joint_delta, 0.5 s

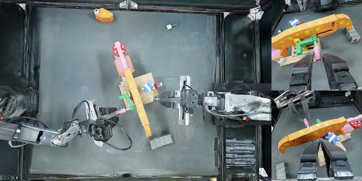R joints -3 -29 55 1 -2 1, 16 -96 216, 3 90 -43, 100 -5 -3, 0. L joints -20 -4 37 -98 -34 91, -29 27 174, 28 -80 -52, -96 -20 -21, 13. Camera 10 10 846, 5 -6 -100, 1 -100 6

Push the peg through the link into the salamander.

R500500500501500498500 L505504497495496506487
